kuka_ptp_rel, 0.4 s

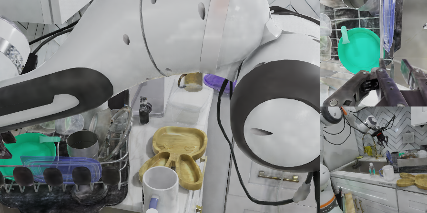R joints 25 12 7 -93 -26 107 -10, 600 251 214, 25 -32 -91, -71 58 -40, 30. Camera -69 412 689, 66 -53 -53, -63 -78 0

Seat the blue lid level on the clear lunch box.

PTP_REL {A1 -0.44, A2 -0.03, A3 -0.64, A4 -2.28, A5 -0.18, A6 2.47, A7 0.05}
GRIP(29.6)
